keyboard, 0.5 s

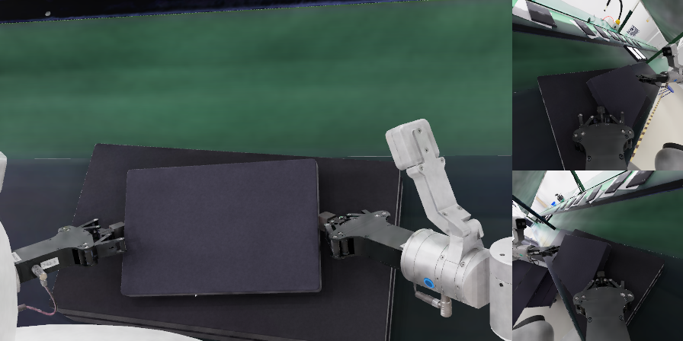R -58 747 327, -72 45 53, 70 50 52, 0. L -323 747 335, 75 46 48, 66 -49 -56, 0. Camera 859, -17 87 47, 98 19 0

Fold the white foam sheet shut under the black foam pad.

R> d11 r1 L> a11 r1
